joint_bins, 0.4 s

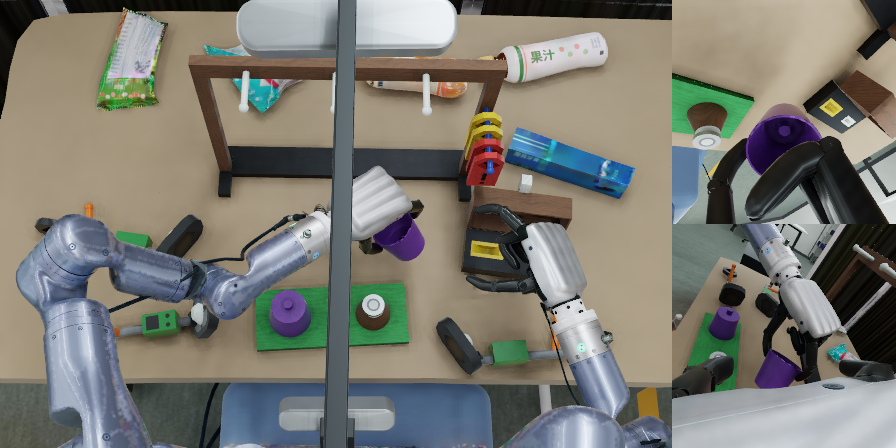R joints -11 -84 35 -105 60 -53 204, 323 -186 229, 24 92 -30, 87 -7 48, 84, tips -15 73 148, -24 142 153, -27 73 96, -43 81 86, -57 79 69. L joints -69 -92 -15 -90 56 44 40, 386 -81 128, -21 -52 -83, 61 -73 30, 61, tips 25 76 135, 44 127 148, 37 72 86, 53 78 76, 67 77 62. Camera -72 0 1278, 38 0 -93, 1 -100 0

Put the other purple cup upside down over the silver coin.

142 114 123 129 125 121 145 206 128 128 128 128 128 128 128 128 128 128 128 128 128 128 128 153 127 123 131 175 134 73 118 128 128 128 128 128 128 128 128 128 128 128 128 128 128 128
